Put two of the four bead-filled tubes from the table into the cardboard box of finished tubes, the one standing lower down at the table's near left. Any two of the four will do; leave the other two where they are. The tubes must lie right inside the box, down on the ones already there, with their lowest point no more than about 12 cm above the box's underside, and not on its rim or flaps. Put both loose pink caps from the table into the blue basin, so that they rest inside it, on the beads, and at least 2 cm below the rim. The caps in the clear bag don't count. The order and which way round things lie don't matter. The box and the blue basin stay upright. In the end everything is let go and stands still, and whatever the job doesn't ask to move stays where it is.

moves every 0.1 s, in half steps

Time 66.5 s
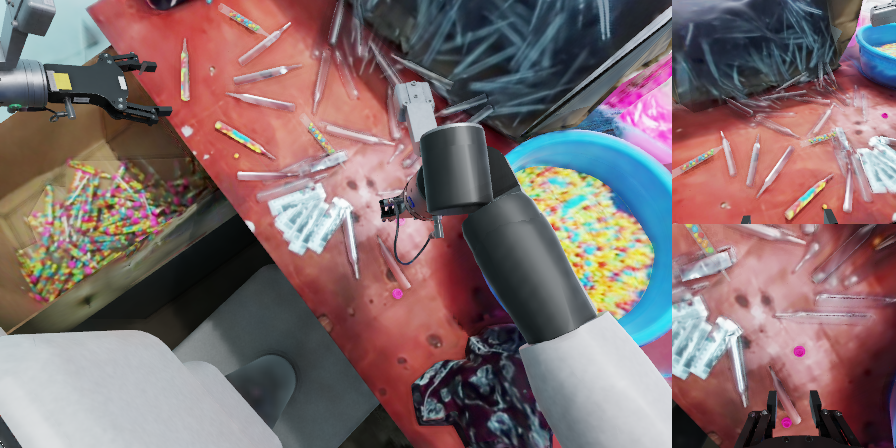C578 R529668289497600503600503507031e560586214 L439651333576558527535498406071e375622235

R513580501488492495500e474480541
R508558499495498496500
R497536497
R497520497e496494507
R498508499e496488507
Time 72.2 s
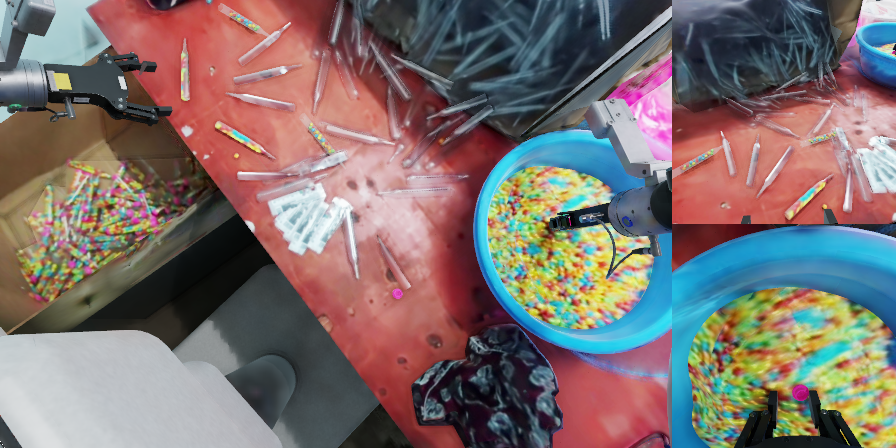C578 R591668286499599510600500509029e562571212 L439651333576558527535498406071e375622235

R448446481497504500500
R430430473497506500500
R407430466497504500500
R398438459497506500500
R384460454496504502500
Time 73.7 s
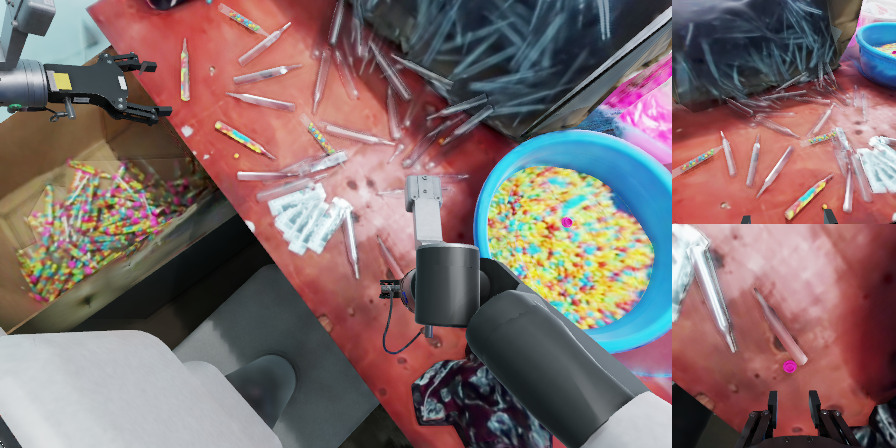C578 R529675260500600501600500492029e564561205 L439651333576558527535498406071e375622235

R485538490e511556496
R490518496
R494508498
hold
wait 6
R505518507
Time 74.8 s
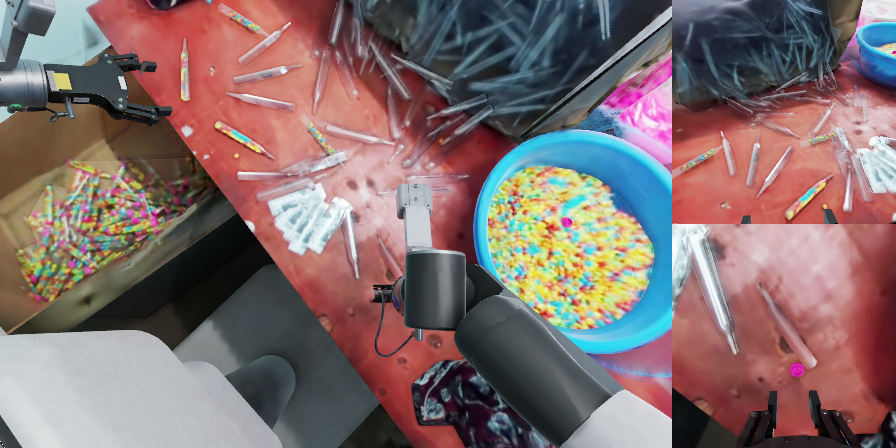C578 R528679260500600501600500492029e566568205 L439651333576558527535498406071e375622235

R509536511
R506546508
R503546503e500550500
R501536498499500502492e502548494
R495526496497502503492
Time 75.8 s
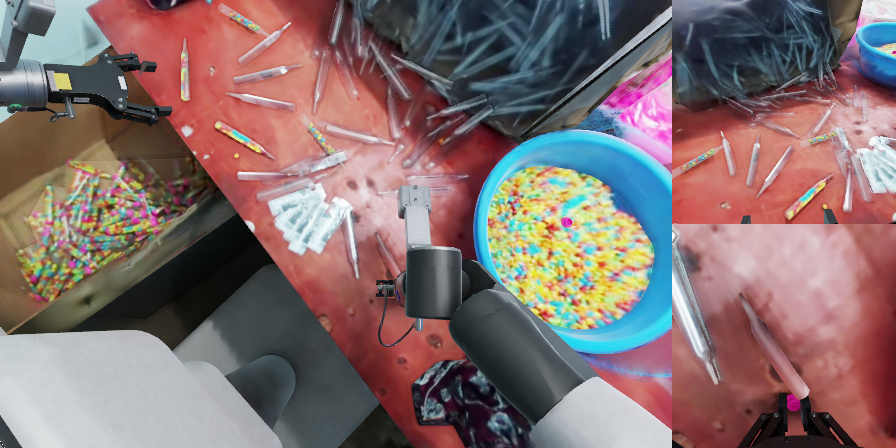C578 R529689262500600500600500492011e566578205 L439651333576558527535498406071e375622235

R497502497500502500489
R497500497500500500489
R500498500500498500489
hold
hold
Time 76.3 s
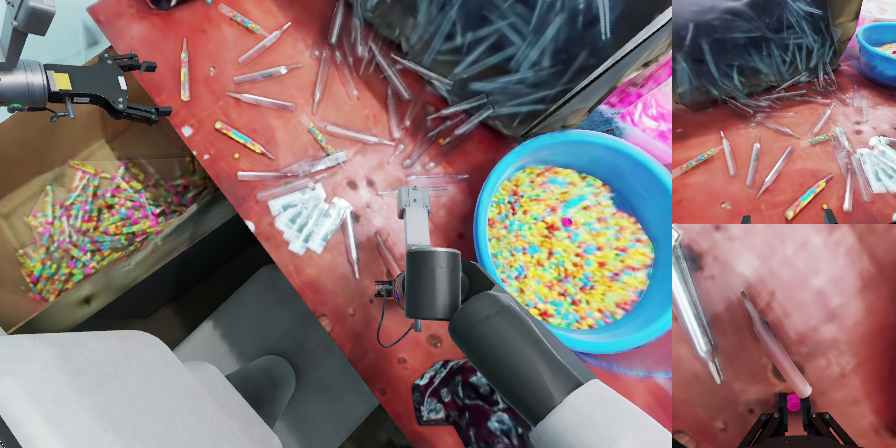C578 R529689261499600500600501492011e566579205 L439651333576558527535498406071e375622235

hold
hold
R506482500
R511462502
R519428509
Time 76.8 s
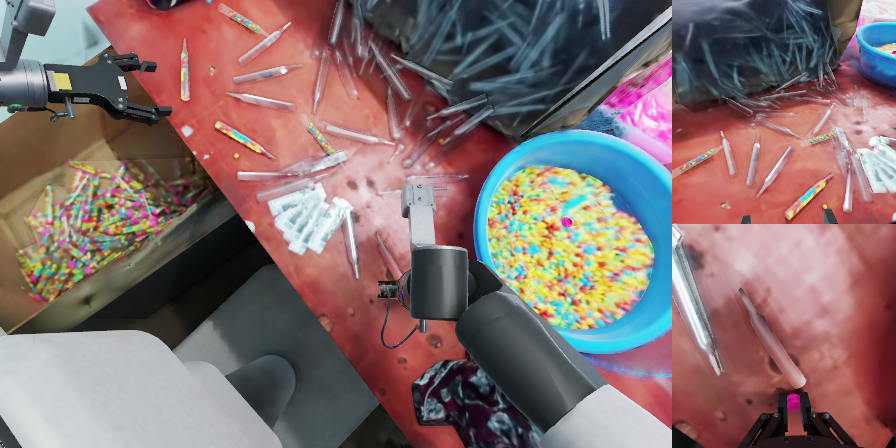C578 R530684261499600500600501492011e567576203 L439651333576558527535498406071e375622235

R528404511
R539386516e512442465
R547380520e506432466
R567394527507502498490
R590408531510500498490
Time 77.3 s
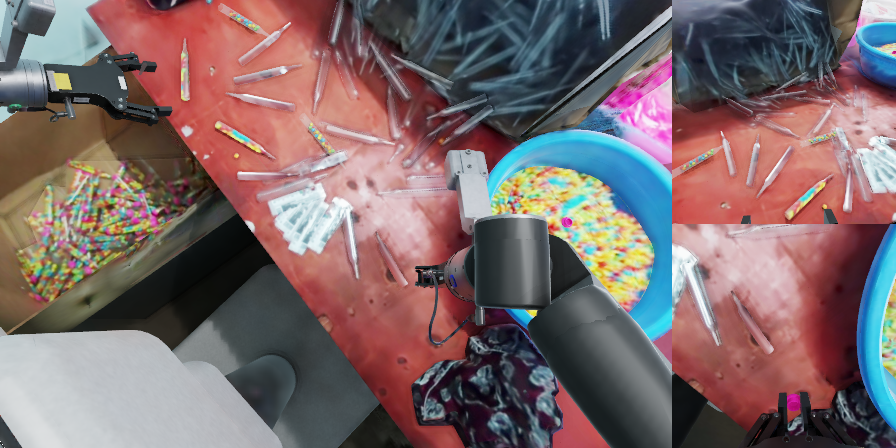C578 R542658264499600501600501493011e569563196 L439651333576558527535498406071e375622235

R610442532510502498490
R618468535508504499490e504496480
R618494532507504501490e504512493
R625502530505504497490
R617520528504504501490
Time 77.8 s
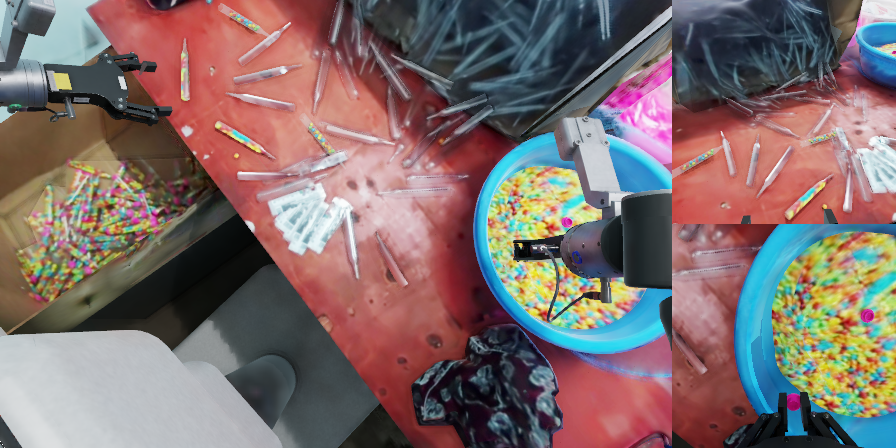C578 R572653273501600508600500493011e570564192 L439651333576558527535498406071e375622235

R612532529504502501490e495516530
R601550525
R595560522
R573560516
R558554513
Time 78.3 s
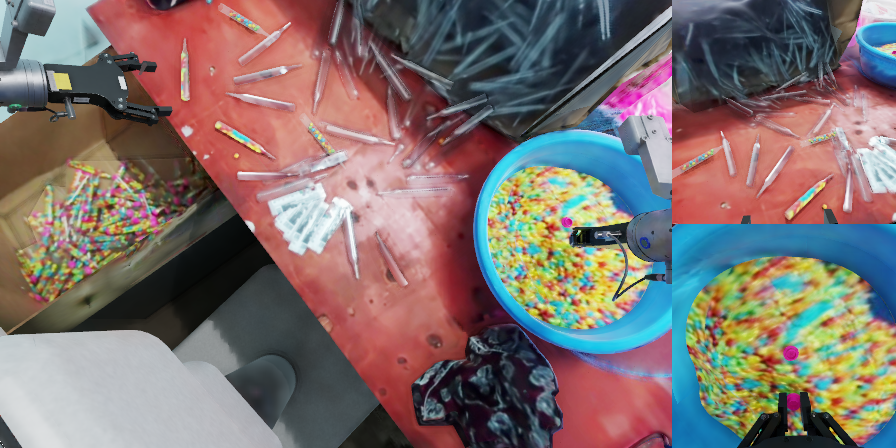C578 R595665279500599510600501492011e567569203 L439651333576558527535498406071e375622235

R537538509
R524524505
R510512504501500498519e492500515
R503508503501500498519
R501502498498498499516
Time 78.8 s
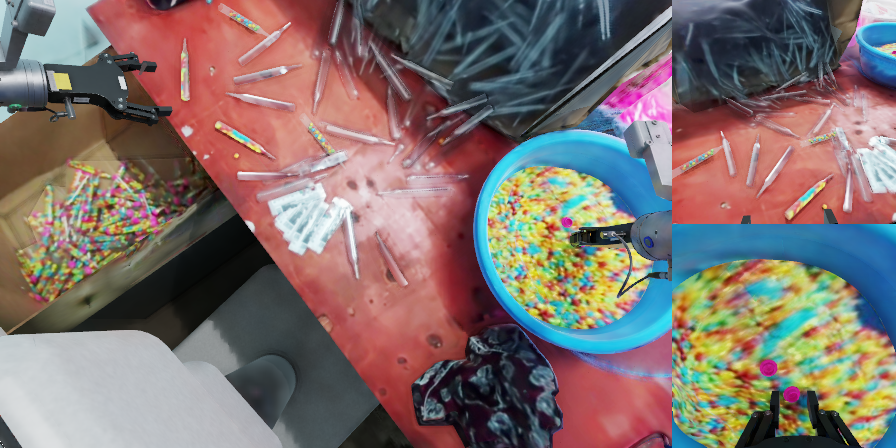C578 R599670280501599510600500491027e564572208 L439651333576558527535498406071e375622235

R500498503
hold
hold
hold
hold
R500484500
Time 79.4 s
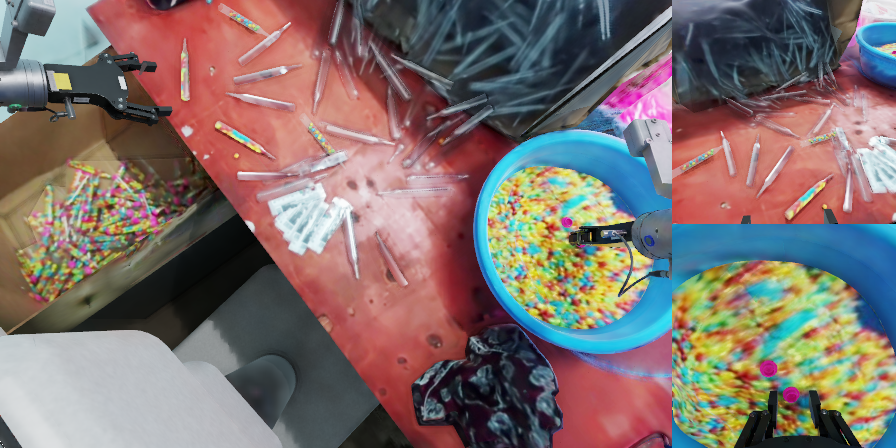C578 R599669280501599510600500492029e564571208 L439651333576558527535498406071e375622235

R500468500
R501442498
R503428497
R503428500
R503438500
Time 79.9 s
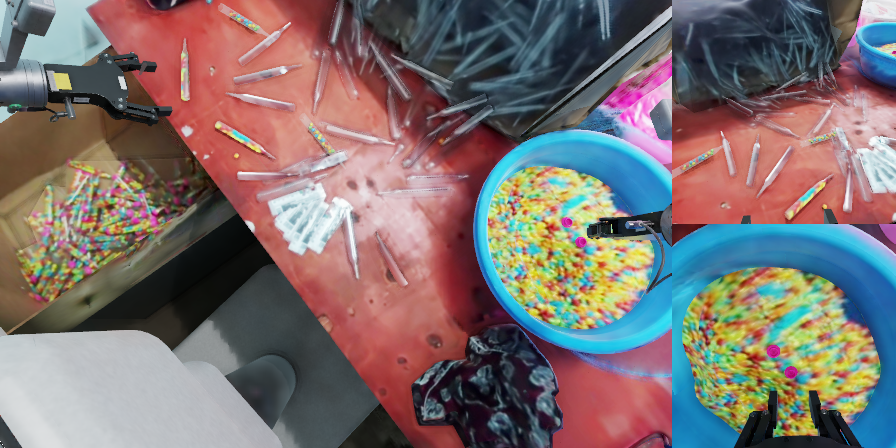C578 R599655280500599510600500492029e565564206 L439651333576558527535498406071e375622235

R503458500
R504472498
R503488497
R501494496
R501500496
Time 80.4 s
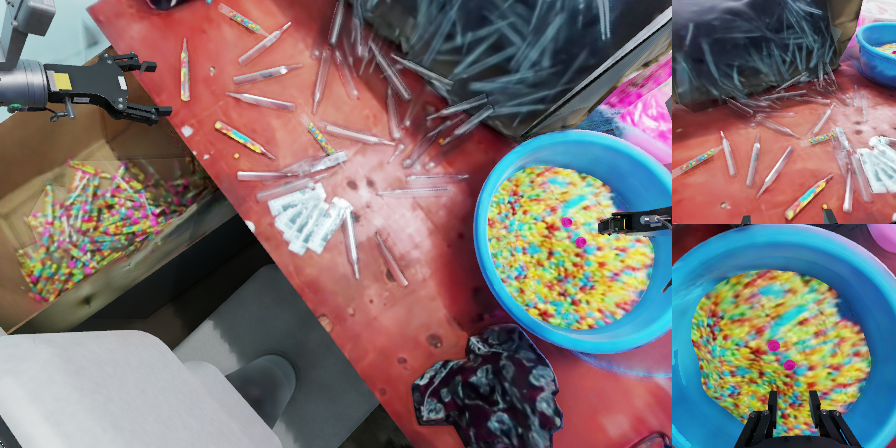C578 R599650280501599510600500493029e564560206 L439651333576558527535498406071e375622236

hold
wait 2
L508506521500502503495
L515510540500504503495
L532518576502512513485e461480612
L539526601503520524488e454460659
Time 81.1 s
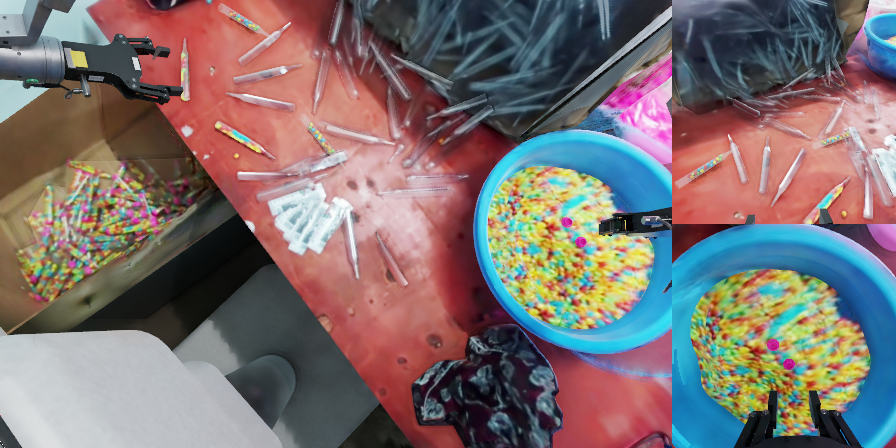C578 R599650280501599510600500492029e564560205 L443654344574563524530501405059e372620250

L544530605504532535482
L541528605505538539488
L538526597507540543484
L531526589507538543490e527382673
L525526578507538543488e547370656
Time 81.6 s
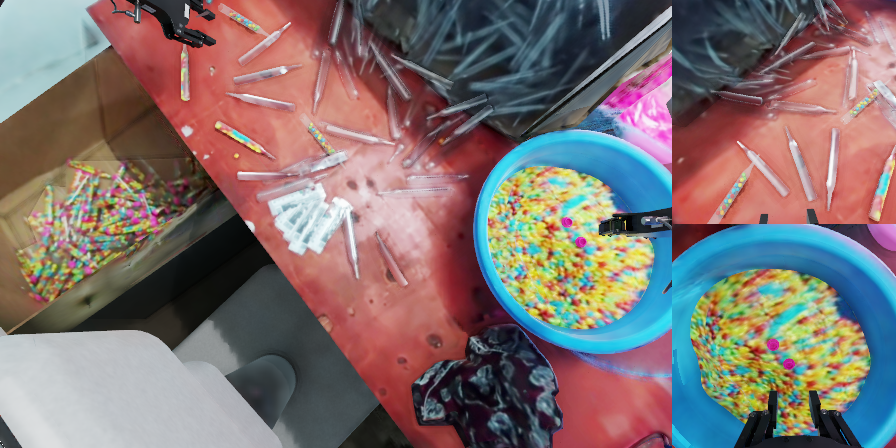C578 R599650280501599510600500492029e564560205 L453662366553584506496509401035e373602293

L513530576507538546493
L513528573507538546495e607500594
L524524579509542548500e633530585
L535524581509548550500e646502591
L542522579509550553500e656470592
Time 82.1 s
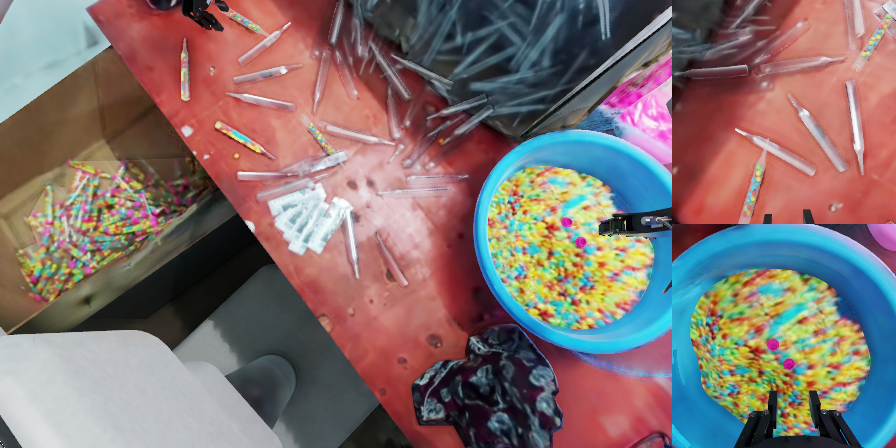C578 R599650280501599510600500492029e564560205 L455672377525597498467506406029e391597312

L532516573510546552500e646452580
L522506569512542547500e634450562
L514498560511526530500e602462539
L513498540505510512500
L503504518
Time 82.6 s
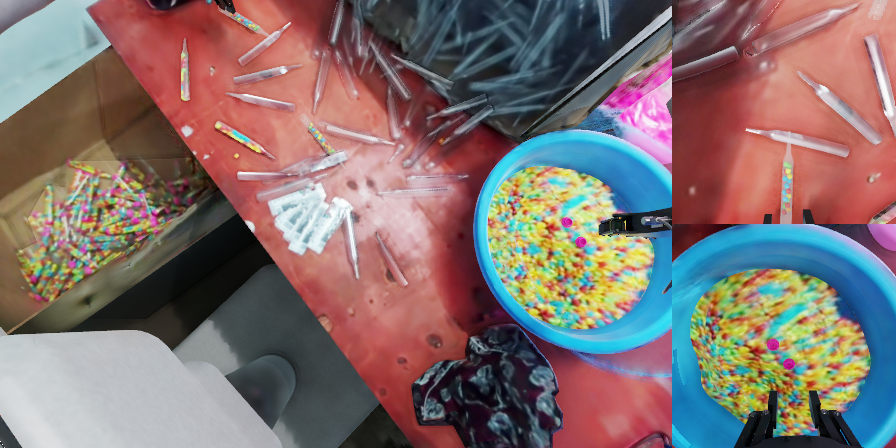C578 R599650280501599510600500492029e564560205 L459676388501600500446500416029e414592322

L502502504
hold
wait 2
L504522495500506500500
L506544490500512500500
L506558484499512502500
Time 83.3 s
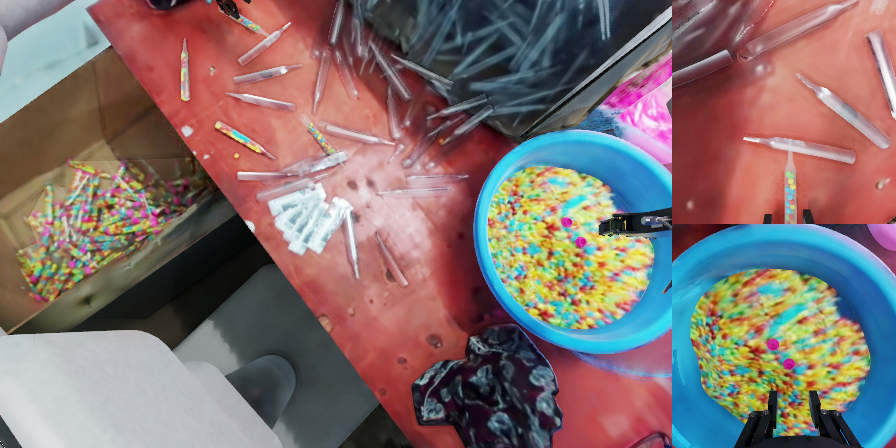C578 R599650280501599510600500492029e564560205 L460681388501600500442500419029e416593322

L505558486499510502500
L502544491500504500492
L500530494500500500492
L498514499500500500495
L501508498e507490504
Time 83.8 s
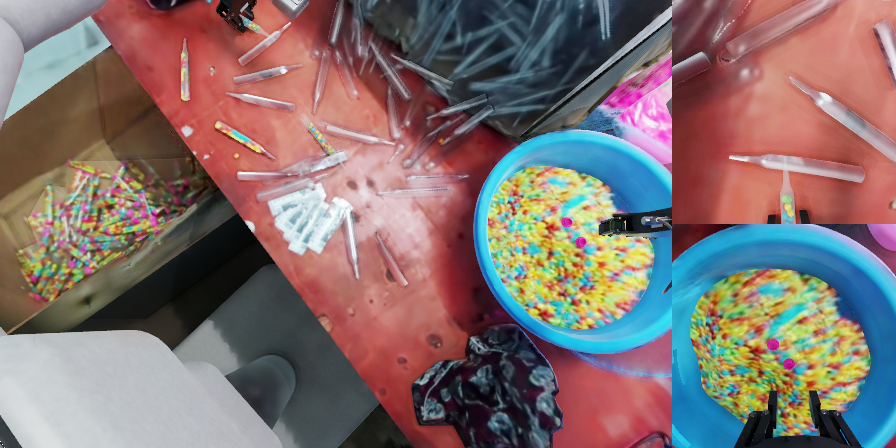C578 R599650280501599510600500492029e564560205 L461688386501600499439500421022e418596321

L500502500500500500478e503486505
L493496505502500504478
L497496503502500501489
L502498501500500500489
L500500500500500500489
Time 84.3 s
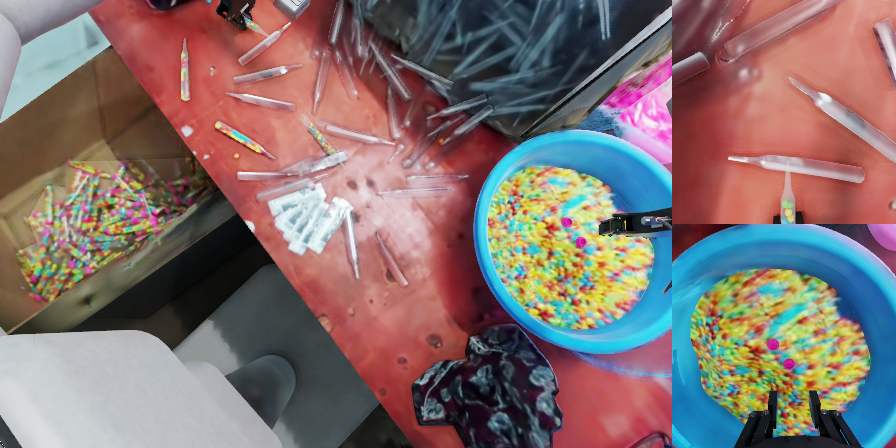C578 R599650280501599510600500492029e564560205 L460688386500600500439500421012e419594322

hold
hold
hold
hold
L497478497
L494456495
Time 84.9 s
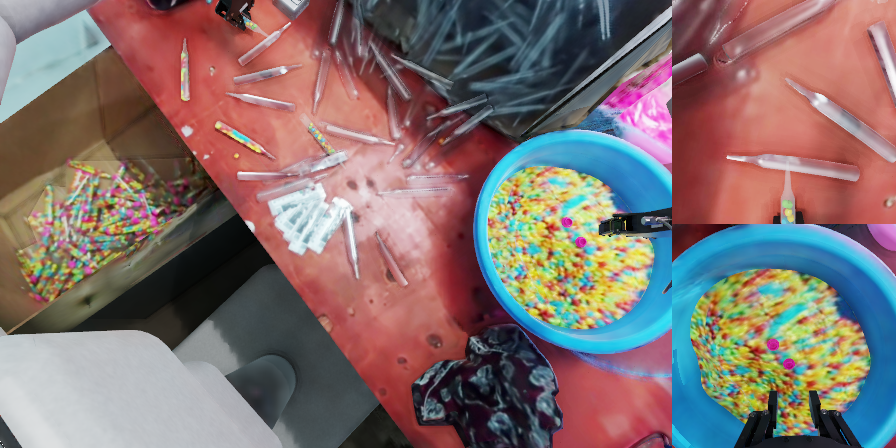C578 R599650280501599510600500492029e564560205 L460686386500600499439499421012e415593322

L476432476501496498490
L457420455501490498490
L426444430501482498490
L414474414501476498490
L400496402502474501490
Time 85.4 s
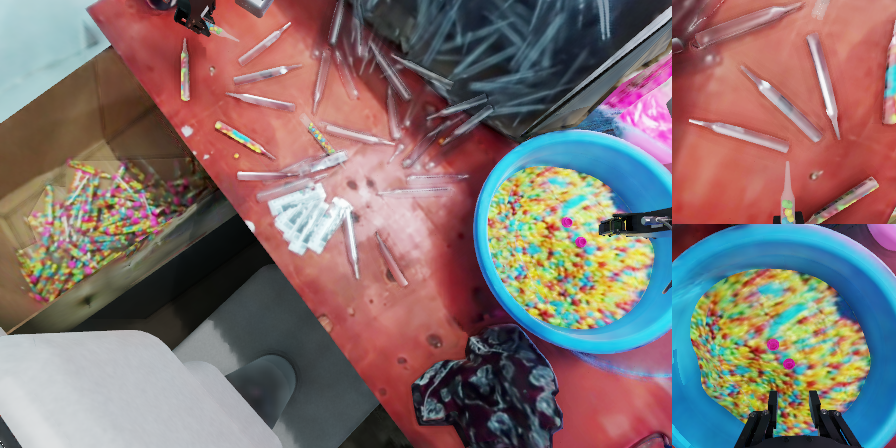C578 R599650280501599510600500492029e564560205 L445673371502600501453502412012e390582315

L401502400502472501490
L398506398502472501490
L398506398500472503490
L398508398500472503490
L400510399502472501490
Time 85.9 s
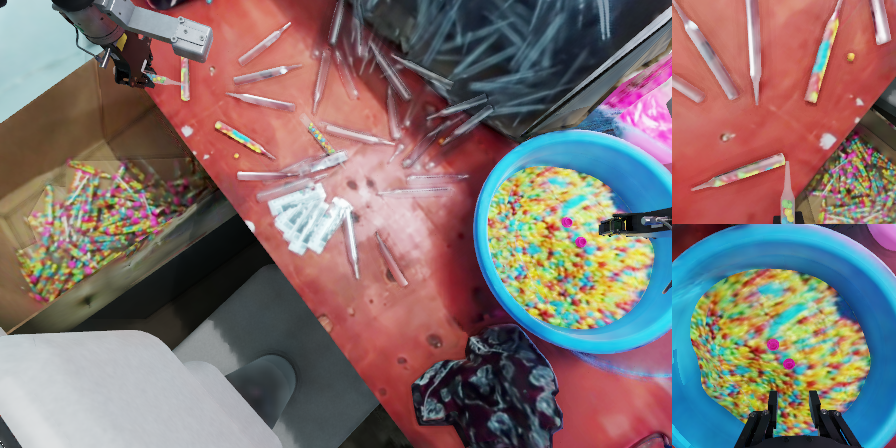C578 R599650280501599510600500492029e564560205 L422674347502600504478504403012e370566299

L398524400500472503490
L403538402500472503490
L412560407500470503490e494456473
L419574410499470502490e504474495
L422592419497472503490
